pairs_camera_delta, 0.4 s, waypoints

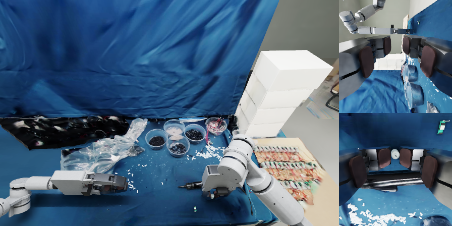R 213 412 801, -3 72 70, -100 -2 -2, 18. L -192 310 702, 100 2 2, -3 71 70, 36. Base. Camera 864, 2 -72 -70

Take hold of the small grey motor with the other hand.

R: position x=+1 y=-1 z=+1 rotation rx=-0.1 ry=-0.2 rz=-0.5 grip=+1 | L: position x=+0 y=+0 z=+0 rotation rx=-0.4 ry=-0.4 rz=-0.4 grip=-1 | base forward=+0 left=+0 turn_left=+0.0
